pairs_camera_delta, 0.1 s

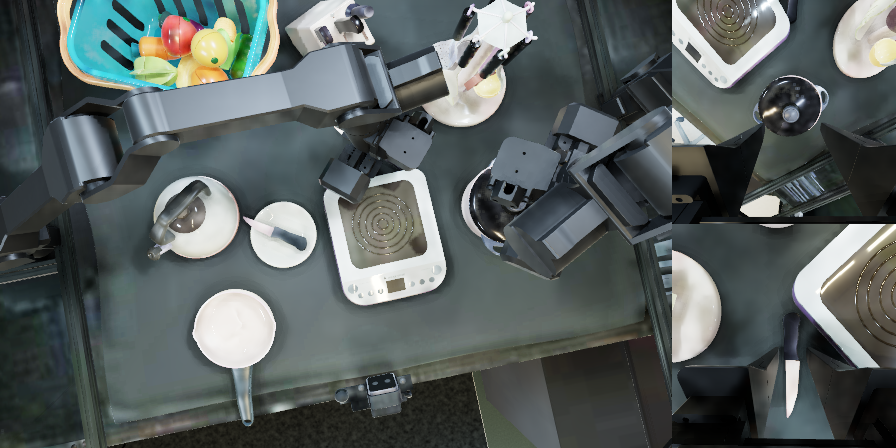R 66 -110 693, 26 17 95, -50 86 -1, 31. L 243 -32 571, -1 4 100, 40 -92 4, 65. Camera 702, 0 -7 -100

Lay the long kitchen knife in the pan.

R: position x=+1 y=+1 z=+6 rotation rx=+0.1 ry=+0.0 rz=+0.0 grip=+1 | L: position x=+0 y=+0 z=+0 rotation rx=-0.1 ry=+0.0 rz=+0.0 grip=+1
